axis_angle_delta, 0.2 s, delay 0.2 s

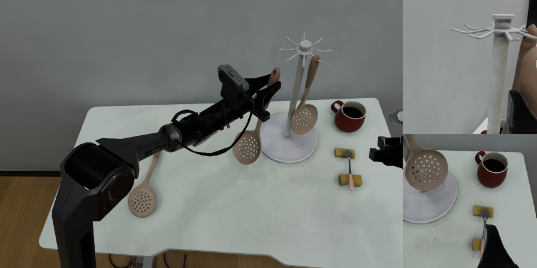R 316 -302 343, 75 2 -67, 3 -100 -1, 37. L 465 -66 369, 57 -82 6, -82 -57 2, 24. Camera -1 -3 877, 53 16 -83, 8 -99 -14

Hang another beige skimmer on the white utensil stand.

right position: 0.0 0.0 0.0; rotation: -0.37 0.11 0.92 0.1; gripper: 3.8
left position: 0.1 0.5 1.8; rotation: -0.62 -0.79 0.00 3.1; gripper: 0.0
